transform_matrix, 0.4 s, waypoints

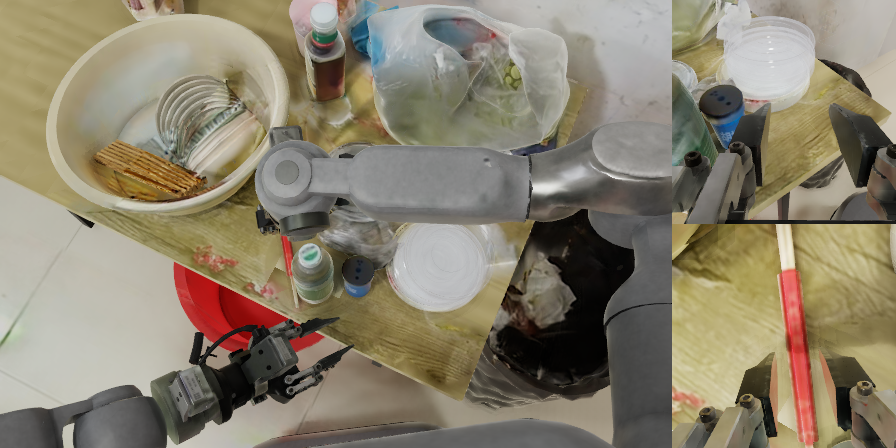R 443 70 25, 17 12 -98, 8 -99 -11, 30. L 246 4 138, 35 -84 -41, -92 -39 0, 39. Camera 108 23 962, 34 -4 -94, -11 -99 0
right matrix: 0.983 0.083 0.166 0.443 0.064 -0.991 0.119 0.070 0.174 -0.106 -0.979 0.025; gripper: 0.030
left matrix: 0.157 -0.922 0.355 0.246 -0.374 -0.388 -0.842 0.004 0.914 0.000 -0.406 0.138; gripper: 0.039

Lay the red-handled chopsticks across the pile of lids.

right matrix: 0.983 0.084 0.165 0.442 0.065 -0.991 0.116 0.070 0.173 -0.103 -0.979 0.012; gripper: 0.031
left matrix: 0.158 -0.922 0.355 0.246 -0.375 -0.388 -0.842 0.004 0.914 0.000 -0.406 0.138; gripper: 0.040
